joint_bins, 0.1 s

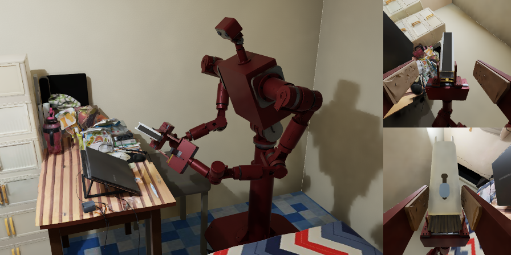R joints 132 -116 -61 -59 88 76 -60, 588 -46 208, 55 74 39, 58 0 -81, 38. L joints 53 107 -79 -75 -106 43 50, 564 40 192, 55 -75 36, -57 -2 82, 74. Base. Camera 1026 1527 841, -35 -87 -34, -93 37 0

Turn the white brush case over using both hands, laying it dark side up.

127 133 117 129 138 122 128 0 127 128 128 130 125 129 130 255 128 128 128
